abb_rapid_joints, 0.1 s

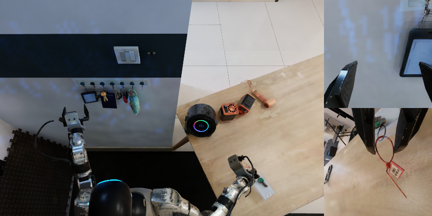R joints 30 -50 -39 17 -12 17 29, 82 -557 84, 38 -66 -65, -15 65 -75, 23. L joints -40 19 12 -5 -2 35 -2, 447 216 228, 100 9 5, 9 -99 -12, 80. Camera -56 -124 1121, 45 -5 -89, -13 -99 -1
T_ROB_R: MoveAbsJ [30.0,-49.9,-39.4,17.3,-12.0,17.1,28.7], vmax, fine, tool0;
T_ROB_R: g_MoveTo 23.2;
T_ROB_L: MoveAbsJ [-39.7,18.5,11.9,-5.4,-2.4,35.1,-2.2], vmax, fine, tool0;
T_ROB_L: g_MoveTo 79.6;

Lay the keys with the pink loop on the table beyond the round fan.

T_ROB_R: MoveAbsJ [34.2,-48.9,-40.5,20.2,-12.9,14.5,28.1], vmax, fine, tool0;
T_ROB_R: g_MoveTo 0.0;
